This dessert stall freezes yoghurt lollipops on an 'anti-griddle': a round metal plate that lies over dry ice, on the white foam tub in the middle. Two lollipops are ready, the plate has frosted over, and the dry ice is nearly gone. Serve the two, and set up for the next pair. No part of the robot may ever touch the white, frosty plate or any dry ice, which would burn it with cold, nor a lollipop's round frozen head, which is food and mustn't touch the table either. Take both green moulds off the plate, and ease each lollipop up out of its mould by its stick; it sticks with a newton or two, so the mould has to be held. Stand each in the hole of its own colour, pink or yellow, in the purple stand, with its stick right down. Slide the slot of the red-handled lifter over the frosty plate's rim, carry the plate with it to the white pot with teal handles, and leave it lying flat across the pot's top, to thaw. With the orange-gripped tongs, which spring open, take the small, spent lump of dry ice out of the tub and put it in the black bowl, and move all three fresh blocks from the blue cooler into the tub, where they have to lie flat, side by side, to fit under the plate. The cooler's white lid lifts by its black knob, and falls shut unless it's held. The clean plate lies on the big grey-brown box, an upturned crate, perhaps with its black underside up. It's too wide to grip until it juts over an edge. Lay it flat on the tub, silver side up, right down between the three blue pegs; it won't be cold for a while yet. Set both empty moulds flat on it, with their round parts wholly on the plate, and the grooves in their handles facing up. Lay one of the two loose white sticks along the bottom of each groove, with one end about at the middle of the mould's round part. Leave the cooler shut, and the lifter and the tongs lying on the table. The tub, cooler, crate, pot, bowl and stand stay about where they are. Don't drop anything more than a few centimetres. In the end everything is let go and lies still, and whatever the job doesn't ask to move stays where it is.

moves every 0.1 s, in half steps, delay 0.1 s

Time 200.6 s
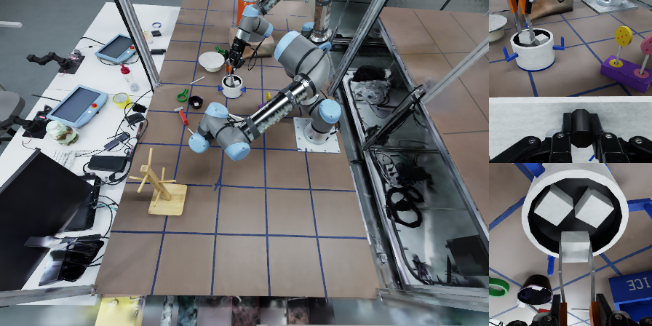C562 R484709515464582455579501439037 L487705425531550581593500464021

R500534500
R500532500
R500524500
R500518500
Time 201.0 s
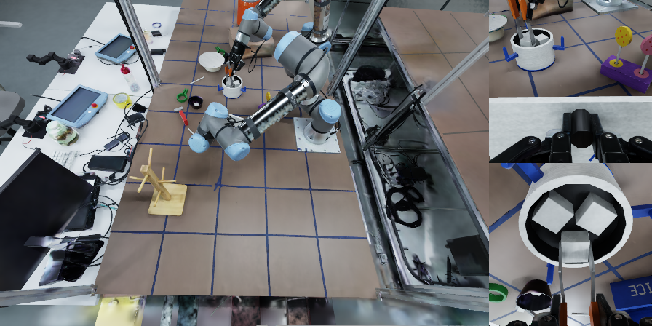C562 R484713515464582455579501439037 L487705425531550581593500464021

R500512500498500500506
R502508500498500500506
R502506500498500500506
R500502500500500500506
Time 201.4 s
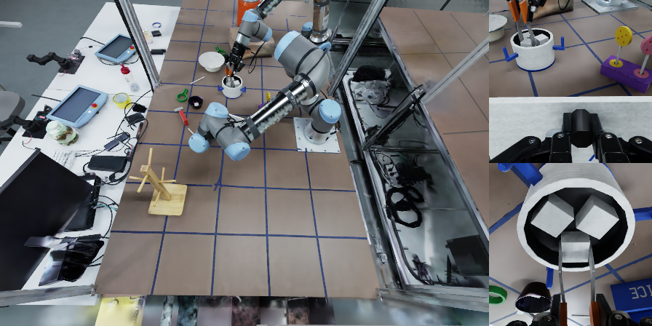C562 R484714515464581454579501439038 L487705425531550581593500464021

R500488500
R500476500
R500462500
R498450498
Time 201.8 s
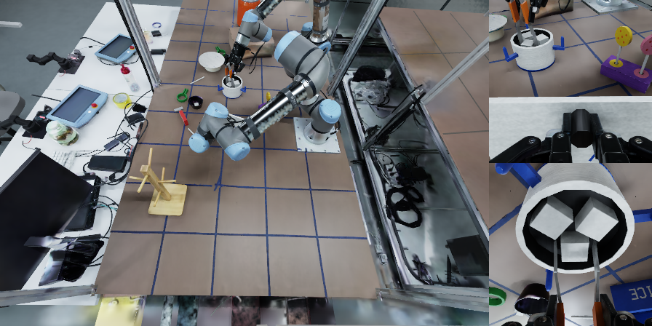C562 R484714515464582454579500439043 L487705425531550581593500464021

R500444498
R500444498
R500442498
R500454498
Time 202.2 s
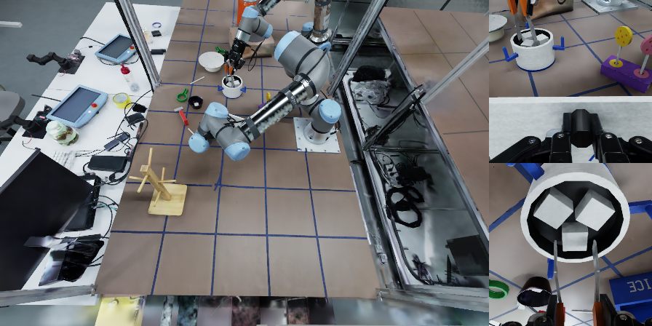C562 R484709516464582455579500438043 L487705425531550581593500464021

R500466498
R500476498
R502484498
R502488498
